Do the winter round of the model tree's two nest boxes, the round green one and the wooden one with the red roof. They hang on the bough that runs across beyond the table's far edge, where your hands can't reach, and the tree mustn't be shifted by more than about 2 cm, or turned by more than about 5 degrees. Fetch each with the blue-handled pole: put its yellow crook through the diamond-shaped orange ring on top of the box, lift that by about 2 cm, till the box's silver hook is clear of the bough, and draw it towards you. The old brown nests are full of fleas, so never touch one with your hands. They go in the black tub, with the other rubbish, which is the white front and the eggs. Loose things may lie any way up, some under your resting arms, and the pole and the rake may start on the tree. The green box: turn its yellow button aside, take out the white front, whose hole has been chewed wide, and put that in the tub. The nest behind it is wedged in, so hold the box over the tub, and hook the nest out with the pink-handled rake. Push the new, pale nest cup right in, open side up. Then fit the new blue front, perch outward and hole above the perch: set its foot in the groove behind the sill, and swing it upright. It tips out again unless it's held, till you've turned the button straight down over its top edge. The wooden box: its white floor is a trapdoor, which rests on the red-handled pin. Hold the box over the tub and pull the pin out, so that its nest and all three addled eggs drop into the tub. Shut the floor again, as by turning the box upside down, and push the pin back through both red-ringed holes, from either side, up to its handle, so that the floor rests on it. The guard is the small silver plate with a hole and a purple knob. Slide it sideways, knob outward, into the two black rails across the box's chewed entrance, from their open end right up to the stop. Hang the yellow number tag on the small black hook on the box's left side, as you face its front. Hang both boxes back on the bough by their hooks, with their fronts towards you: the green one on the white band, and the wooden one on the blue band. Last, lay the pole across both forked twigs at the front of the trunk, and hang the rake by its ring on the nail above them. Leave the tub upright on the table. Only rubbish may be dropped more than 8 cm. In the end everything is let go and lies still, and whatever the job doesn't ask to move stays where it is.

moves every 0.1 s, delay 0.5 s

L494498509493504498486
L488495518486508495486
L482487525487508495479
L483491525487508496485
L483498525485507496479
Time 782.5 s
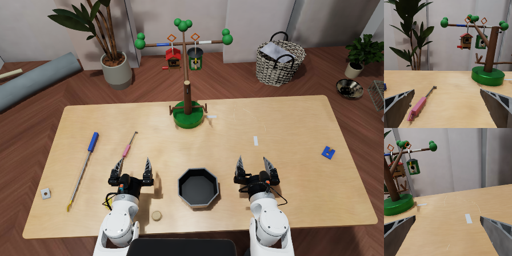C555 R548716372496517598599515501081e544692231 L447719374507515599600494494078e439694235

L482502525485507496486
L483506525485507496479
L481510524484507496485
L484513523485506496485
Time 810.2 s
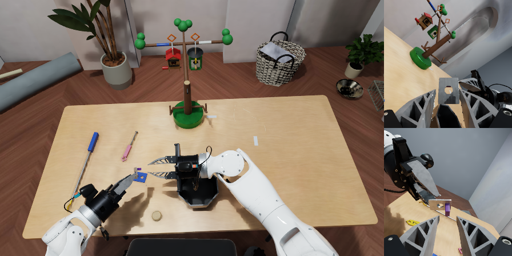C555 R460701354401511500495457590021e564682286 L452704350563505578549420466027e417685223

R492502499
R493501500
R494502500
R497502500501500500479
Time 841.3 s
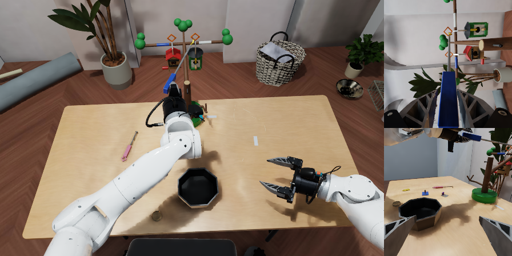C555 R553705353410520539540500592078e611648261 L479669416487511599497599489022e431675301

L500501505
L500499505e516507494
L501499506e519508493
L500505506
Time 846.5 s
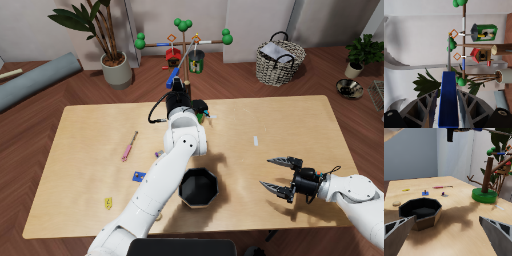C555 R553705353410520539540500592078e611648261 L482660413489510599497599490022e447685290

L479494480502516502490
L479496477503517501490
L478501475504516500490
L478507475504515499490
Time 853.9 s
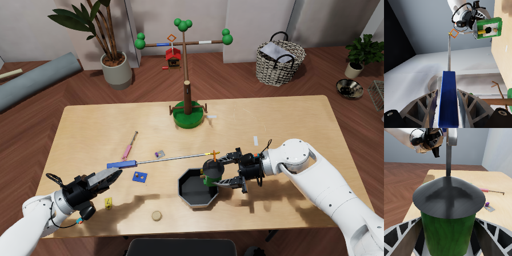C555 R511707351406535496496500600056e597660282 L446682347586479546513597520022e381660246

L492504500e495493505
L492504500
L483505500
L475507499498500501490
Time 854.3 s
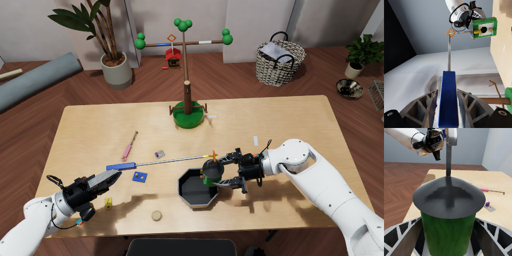C555 R511707351406535496496500600056e597660282 L443685347586478546514597520022e382661247

L475513509491496502490
L479517517486493502490
L482517519484493502490
L482518520483492502490e492483507
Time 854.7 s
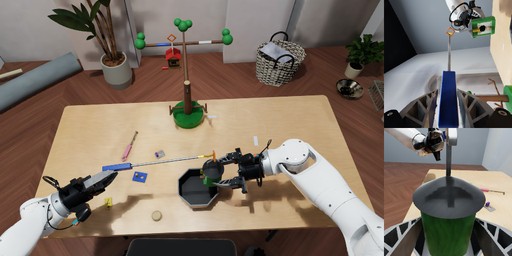C555 R511707351406535496496500600056e597660282 L439686346586478546514597520022e381659248

L482518519483492502490e491481509
L485520518483493502490
L484518518483493501490
L483517518483492501490
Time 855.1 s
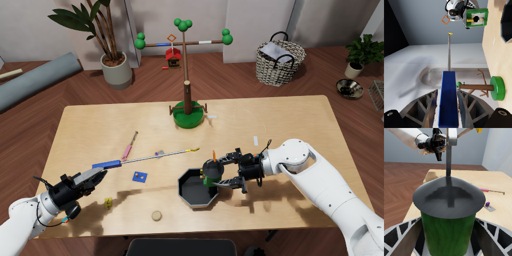C555 R511707351406535496496500600056e597660282 L429692354581490558511599501022e379655249

L481517516484492500490
L482517513485492499490
L479518512485491499490
L479517510485490498490
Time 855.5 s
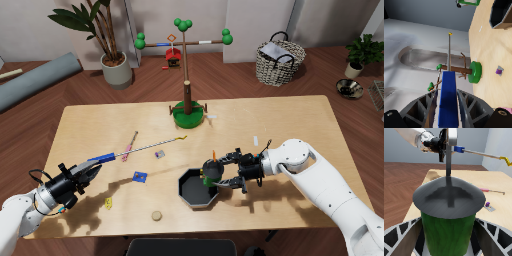C555 R511707351406535496496500600056e597660282 L423699362575505566511597480022e377651252

L478517508485489497490
L478518505485490497490
L477517504486490496490
L476516504486489496490
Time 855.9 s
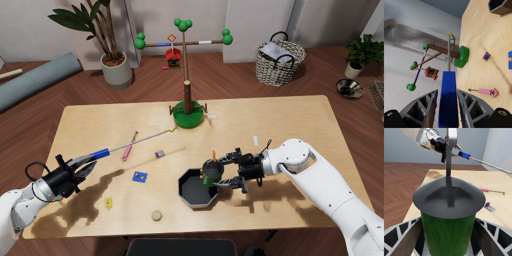C555 R511707351406535496496500600056e597660282 L415705368565521573516590460022e376648254

L478516501486489495490
L479515500488490493490
L479515497488490491490
L480515496489489490490
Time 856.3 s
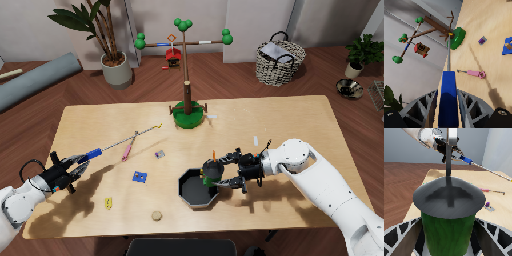C555 R511707351406535496496500600056e597660282 L404713372553535577531576443022e375646255

L481514494490490490490
L482514492490490489490
L483515489490490488490
L485515487491491487490
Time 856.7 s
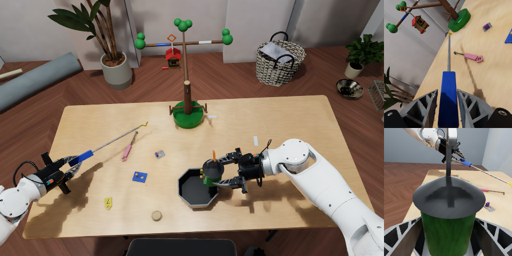C555 R511707351406535496496500600056e597660282 L396718372546543577547562437022e375646256

L486515484491492486490
L487514483492492485490
L488514481493493484490
L489515479493493484490
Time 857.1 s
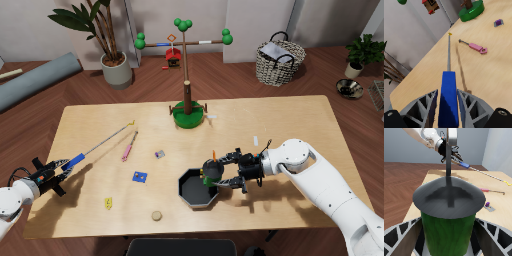C555 R511707351406535496496500600056e597660282 L388723369542547577567541438022e375647255

L489515479493493485490
L491514481494495487490
L494510487496497492490
L496511494498498497490
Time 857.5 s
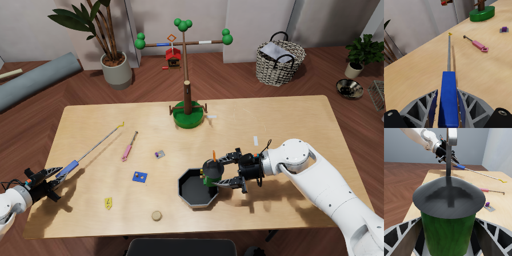C555 R511707351406535496496500600056e597660282 L384727364544546577579520442022e376649254

L499512497
L501513497499500498490
L501510498
L500509498
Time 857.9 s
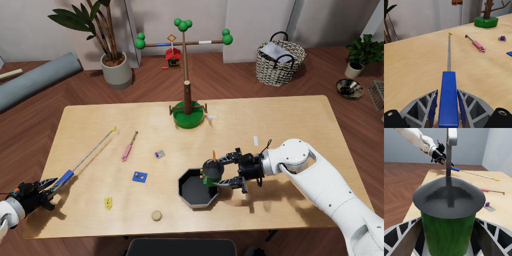C555 R511707351406535496496500600056e597660282 L380732357546544577585501448022e377653253

L500506498
L501507498
L501508499
L502508499
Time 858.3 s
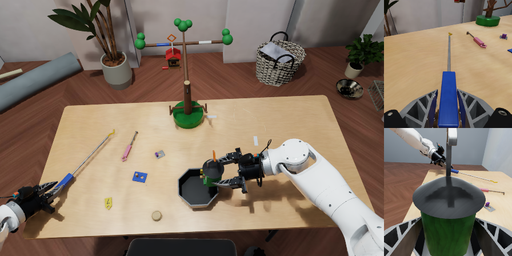C555 R511707351406535496496500600056e597660282 L380736357547544577586498449022e379656253

L501505499500500500518
L501503498500500500518
L501502498500500500515
L502503498
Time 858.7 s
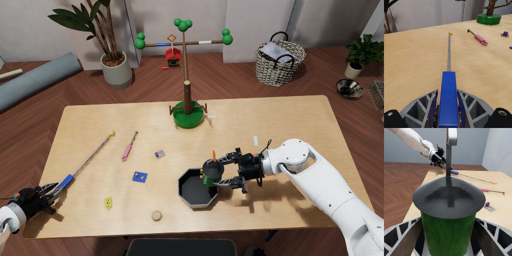C555 R511707351406535496496500600056e597660282 L379738357547544577586498449022e380658254

L502502498
L502502498
L501502498
hold
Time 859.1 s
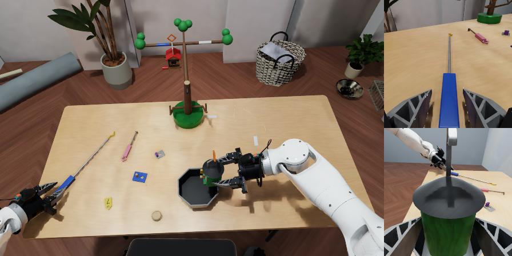C555 R511707351406535496496500600056e597660282 L379739357546544577586499449039e381659254

hold
hold
hold
L497492495
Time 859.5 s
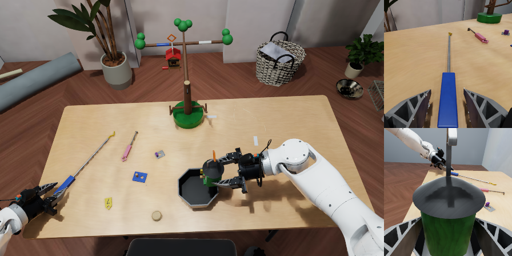C555 R511707351406535496496500600056e597660282 L380739357546544577586498449039e380659254

L494483491
R500502500 L494479490
R500503501500499500490 L497480489
R500504501 L514486493500505499495
R499504501 L530490499500508499495
R500505500500498500490 L537490502500509499500
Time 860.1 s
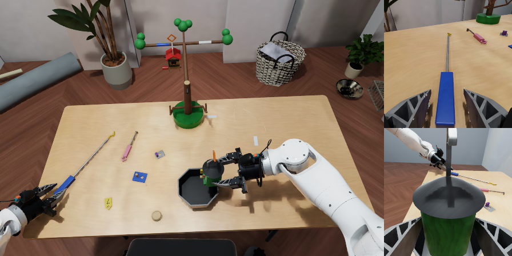C555 R511707351406535496496500600056e597660282 L378736355546544577586498449039e379656252

R500504499 L522493501500506499500
R500504500 L521494501501505499494
R499504500 L530493502501507499494
R499504499499498500490 L537491502501508499500
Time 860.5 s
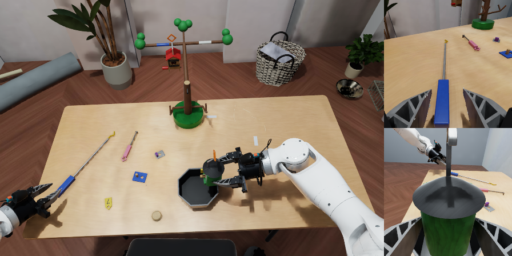C555 R512708352406535496495500600056e596661282 L385729352552543574582497443035e376649250

R499504499 L525493502500506499500
R500504500 L525494501500506499495
R500504500 L531492503501507499495
R499504500 L537491503501508498500
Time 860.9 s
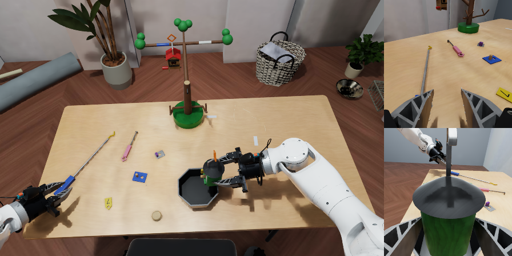C555 R512708352406534495494500600056e595661283 L397727352559541569577497436029e375647251

R499503499 L526493503501506498500
R499503499 L526493502501506498494
R500502499 L532492502501507498494
R500502498 L537490503502508498500
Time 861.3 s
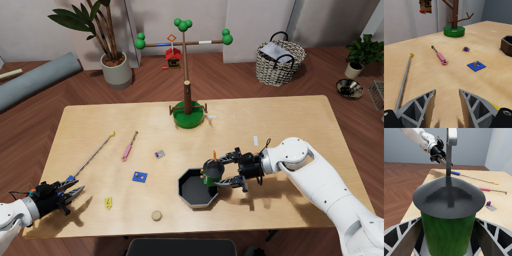C555 R512709352406534494493500600056e594661284 L407725352565541564571496430025e375647251

R500502498 L526493502501506499500
R500502499 L526493502501506498495
R500502499e501496504 L532492502502507498495
Re501495504 L537490503502508497500
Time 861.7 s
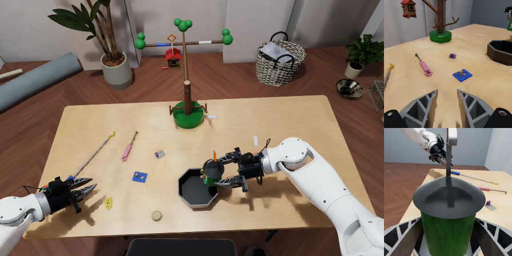C555 R512710352406534494493500600056e594662284 L420722353573538557563495422019e376649252

L526492503501505498500
L526492503501505498495
L532492502501507498495
L537490503502508498500
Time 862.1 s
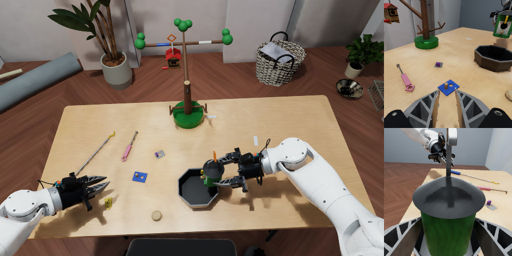C555 R511710352406534493493500600056e594661285 L431720353578536551556495417015e377652253

L526492503502506498500
L526492502502506498500
L531492502502507498500
L537489502502508497500
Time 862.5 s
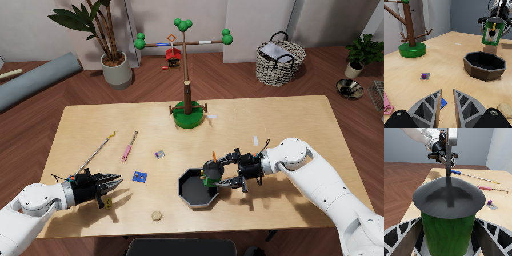C555 R512710352406534493493500600056e594661285 L443717353584533544548495412010e379657256

L525492502501505498500
L525493503501505498500
L532492502502507498500e514517511
L537490503502508497500
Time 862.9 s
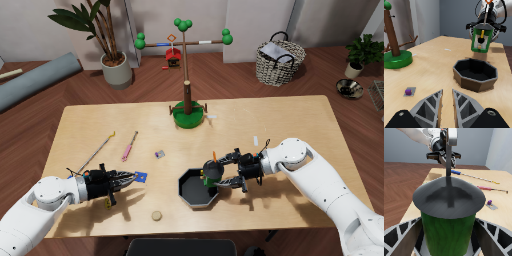C555 R512710352406534493493500600056e594660285 L457714353589529535538496407009e383663259

L524491504502505498500
L524493503502505498491
L531493502501507497491
L535491502501507497500
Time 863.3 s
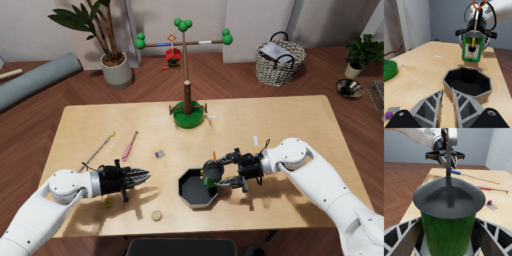C555 R512710352406534493493500600056e594660285 L469711353593526527529496404009e387668264

L524493503502505498500
L520494502502504499500
L519495502501504499500
Re501496503 L518495501501504498500
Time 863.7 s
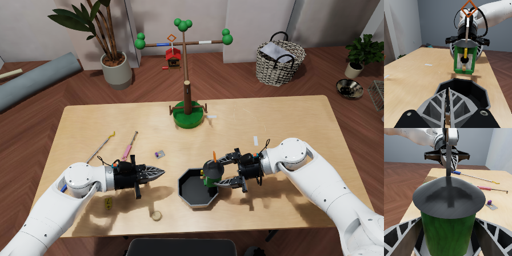C555 R512710352406534493493500600056e594660285 L479708354595522520521497402000e392672268

Re501495503 L514497501501503499500
L511497501501502499500
L510497501500502499500
L508498501
